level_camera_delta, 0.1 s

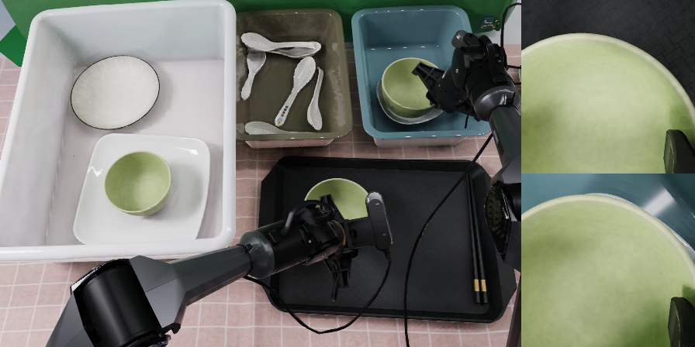R 294 814 530, 3 94 33, 76 19 -62, 6. L 99 819 256, 31 92 23, 15 19 -97, 6. Camera 882, -5 90 43, 100 5 0

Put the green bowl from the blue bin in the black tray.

R500467495500500500494 L500503500500500500523
